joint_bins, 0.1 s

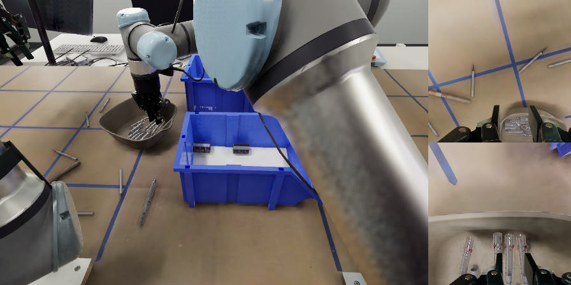R joints 127 -37 59 -112 -90 65, 566 217 35, 0 0 -100, -46 -89 0, 27. L joints -55 -100 -92 -86 79 -39, 530 522 254, 0 -23 -97, 97 -26 6, 34. Camera -68 -18 508, 74 5 -67, 5 -100 -2

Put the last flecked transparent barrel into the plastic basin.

128 128 128 128 128 128 78 128 128 128 128 128 128 97
